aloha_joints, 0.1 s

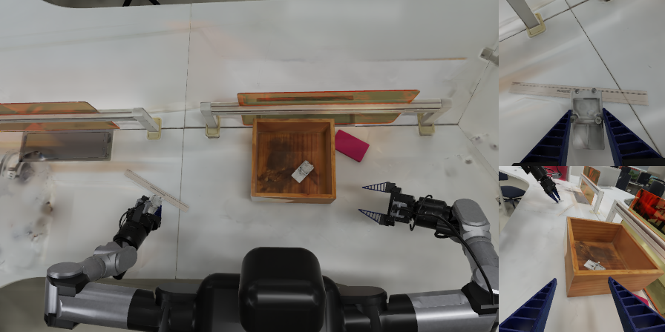R joints -20 -91 51 -81 2 -69 -53, 312 -302 233, 25 91 -34, 96 -17 24, 71. L joints -19 94 -79 -102 -80 26 -63, 314 436 74, 71 -17 -69, -34 -93 -12, 45. Camera 139 -10 1406, 24 6 -97, 1 -100 -6
[-0.336, 1.636, -1.383, -1.787, -1.389, 0.449, -1.103, 0.43, -0.341, -1.589, 0.892, -1.406, 0.043, -1.201, -0.931, 0.69]

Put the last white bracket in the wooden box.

[-0.388, 1.638, -1.370, -1.889, -1.137, 0.430, -0.852, 0.00, -0.341, -1.589, 0.892, -1.406, 0.043, -1.201, -0.931, 0.70]
